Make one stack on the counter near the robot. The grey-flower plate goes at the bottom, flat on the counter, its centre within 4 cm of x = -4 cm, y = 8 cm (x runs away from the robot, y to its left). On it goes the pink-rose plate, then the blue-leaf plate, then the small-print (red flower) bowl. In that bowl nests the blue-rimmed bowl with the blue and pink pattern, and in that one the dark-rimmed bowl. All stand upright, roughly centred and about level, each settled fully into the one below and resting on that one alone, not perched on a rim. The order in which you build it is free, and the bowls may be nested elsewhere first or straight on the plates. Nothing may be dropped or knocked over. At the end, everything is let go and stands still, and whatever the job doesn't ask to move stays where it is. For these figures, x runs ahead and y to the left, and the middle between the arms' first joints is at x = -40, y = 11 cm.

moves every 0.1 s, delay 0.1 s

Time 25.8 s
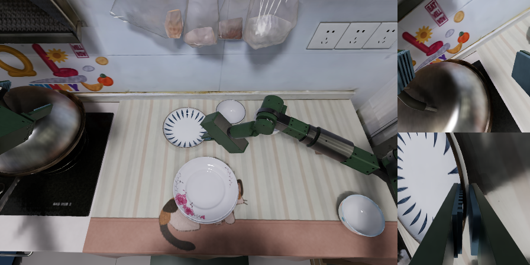C561 R505673345449580532568561459005e621623296 L408586324504561579584541464086e346596286

R500489500500500500495
R502477497500499500495
R503467493500498500495
R510466478500493500495
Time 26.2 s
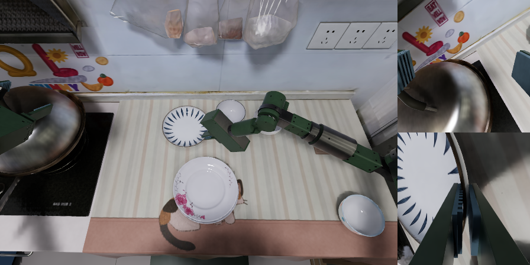C561 R505667343449580531569560459005e622621296 L408586324504561579584541464086e346596286

R517471464500488500495
R523482453499486499495
R526491447499484499495
R527498444500483499495
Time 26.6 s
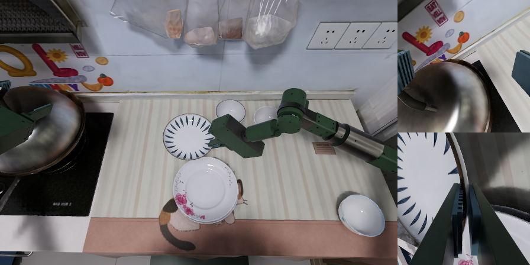C561 R511657326444581520576559472005e631616293 L408586324504561579584541464086e346596286

R527500444500483499495
R526503447499484499495
R524504451499486499495
R516505467500491499495
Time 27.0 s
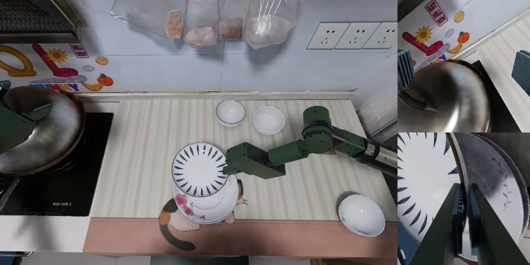C561 R522658303442581505581558492005e643617286 L408586324504561579584541464086e346596286

R510504481500494500495
R504502492
R501501497
R500499500
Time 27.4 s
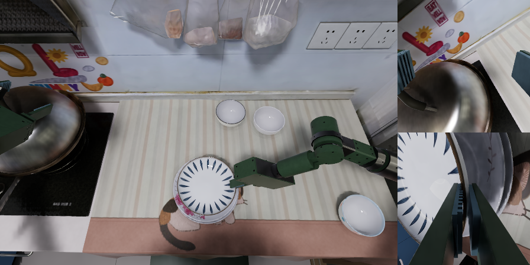C561 R525659295442582501582558499005e648618283 L408586324504561579584541464086e346596286

hold
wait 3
R500507501499500499495
R499513502
R499519501
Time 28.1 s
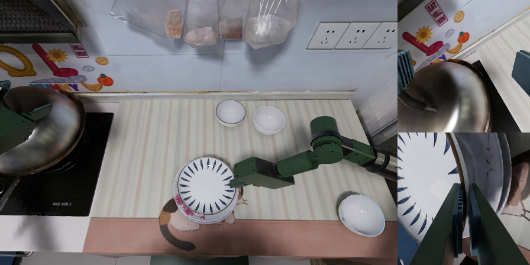C561 R526660296443582501582557498005e648618283 L408586324504561579584541464086e346596286

R499523500
R500518500
R501511500
R499504500500500500514
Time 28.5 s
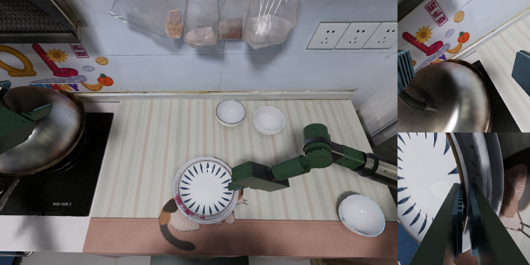C561 R525668296443582500582557498005e648623282 L408586324504561579584541464086e346596286

R497500500500500500505
R496498500500500500505
R497498499
R498499500
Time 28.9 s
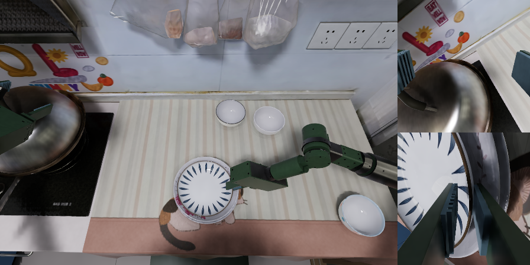C561 R524668296443582500582557498016e647623283 L408586324504561579584541464086e346596286

hold
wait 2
R504496500
R507491500
R513483501
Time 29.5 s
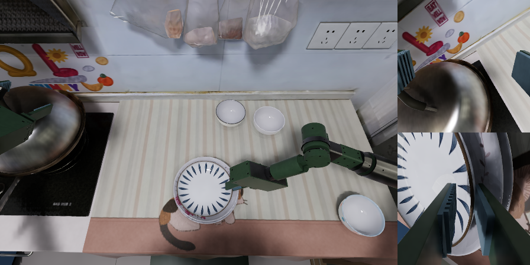C561 R524667296443582500582557497016e647622283 L408586324504561579584541464086e346596286

R519476503500502500500
R531480523500514495512
R540486542499524490512
R546488553498530487505
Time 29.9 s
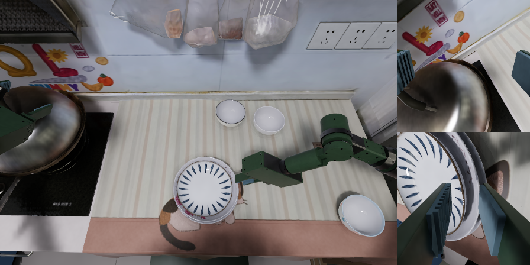C561 R534659302447584506583554486026e652615280 L408586324504561579584541464086e346596286

R549489557497533486500
R550490558495533487500
R550490558493533488500
R547493555492532489500
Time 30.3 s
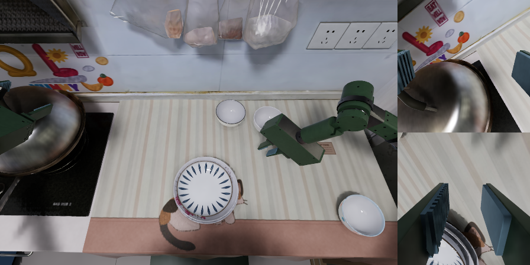C561 R556654326471594521574535443028e652604281 L408586324504561579584541464086e346596286

R544496551492531491500
R531499536493522494500
R519502522495513497500
R508502510498506499500
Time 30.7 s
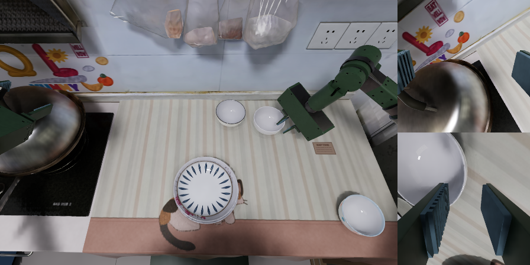C561 R572653344490598518550520416028e647599285 L408586324504561579584541464086e346596286

R502501503
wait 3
R500506500
R498511500
R497517501
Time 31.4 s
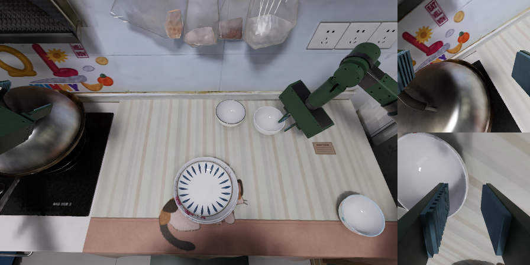C561 R574655345491598517547519414028e646600286 L408586324504561579584541464086e346596286

R498522503
R498522503
R498520503
R499514502
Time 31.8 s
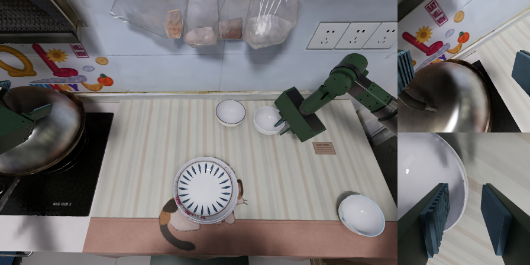C561 R573664347491598517547519414028e646604286 L408586324504561579584541464086e346596286

R499509501
R499504500
hold
hold
